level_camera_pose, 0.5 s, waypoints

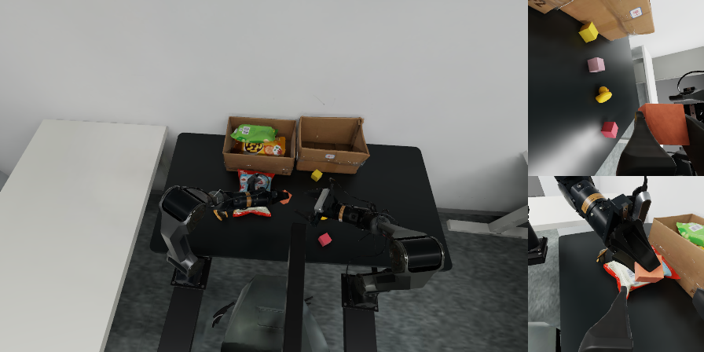R 158 896 417, -82 37 43, 45 -3 89, 71. L 92 921 450, 91 33 24, 38 -90 -20, 34. Camera 1110, 2 86 50, 100 -2 0
R540724354418537543545497589071 L523730362591533524538410480034

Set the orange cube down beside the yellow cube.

R539724355418537543546497589070 L524729363592532524537409479000
